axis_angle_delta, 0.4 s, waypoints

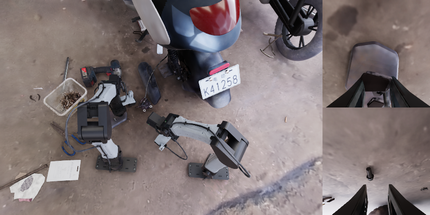R 187 -39 55, 36 -17 -92, 57 82 7, 29. L 266 258 52, -3 1 -100, -81 -59 2, 34. Camera -149 18 952, 46 1 -89, 7 -100 2

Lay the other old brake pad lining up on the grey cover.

right position: 0.5 -1.3 0.1; rotation: -0.85 -0.23 0.47 7.8; gripper: 2.8
left position: 0.0 0.0 0.0; gripper: 2.9
